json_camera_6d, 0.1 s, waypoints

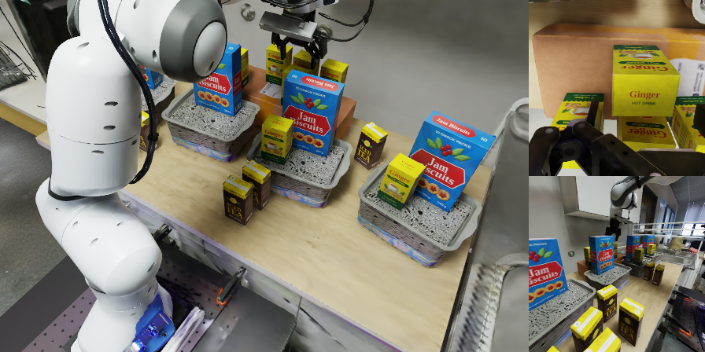R 93 -311 1031, 4 58 81, -87 -38 32, 88. Camera 790, 2 -68 -73
{"arm": {"position": [0.093, -0.311, 1.031], "rotation": [-0.493, 0.718, -0.491, -0.869, -0.380, 0.317], "gripper": 0.088}}

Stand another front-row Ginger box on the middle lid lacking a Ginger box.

{"arm": {"position": [0.091, -0.288, 1.056], "rotation": [-0.491, 0.719, -0.492, -0.870, -0.375, 0.319], "gripper": 0.088}}
